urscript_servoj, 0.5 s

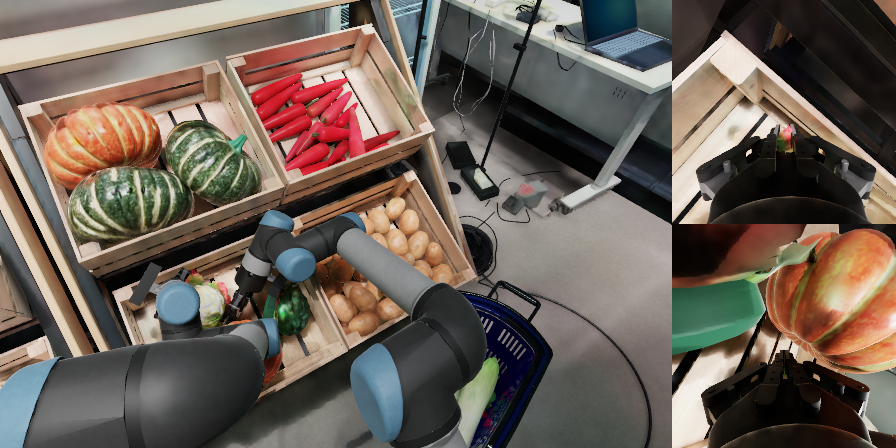R joints -143 -36 54 -94 -50 132, 439 449 545, -52 41 -75, -81 3 58, 1. L joints -164 -77 132 -187 -72 -54, 476 600 601, 53 46 -71, 84 -34 42, 16. Camera -70 142 1459, 69 6 -73, 8 -100 0
servoj([-2.4926, -0.6362, 0.9359, -1.6470, -0.8755, 2.2996]) # right
rq_move(252) # right
servoj([-2.8681, -1.3456, 2.3013, -3.2602, -1.2615, -0.9496]) # left
rq_move(207) # left

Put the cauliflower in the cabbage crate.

servoj([-2.4910, -0.6271, 0.9194, -1.6552, -0.8662, 2.2998]) # right
rq_move(255) # right
servoj([-2.8705, -1.3263, 2.2983, -3.2685, -1.2688, -0.9495]) # left
